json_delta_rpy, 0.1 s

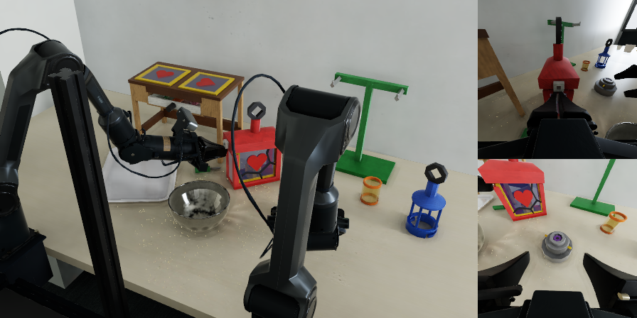R 319 -232 50, 77 34 -55, 40 -92 -1, 98. L 405 17 103, 70 -67 -26, -70 -72 -2, 2. Camera -442 -448 706, 75 37 -54, 44 -90 0

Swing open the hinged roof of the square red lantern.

{"right": {"grip": 1.00}, "left": {"position": {"x": 4.4, "y": -5.1, "z": 12.1}, "rotation": {"roll": -0.3, "pitch": -0.4, "yaw": -0.1}}}
